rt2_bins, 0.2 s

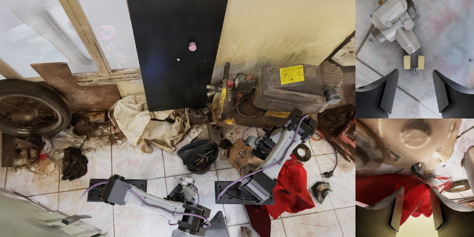R 212 -495 84, -8 -17 -98, 84 -54 3, 46. L -9 -12 58, 43 -39 -81, -69 -72 -2, 63. Camera -43 20 1324, 36 0 -93, 2 -100 1

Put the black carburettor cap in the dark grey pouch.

0 127 126 124 123 129 128 119 130 129 125 128 128 129 68
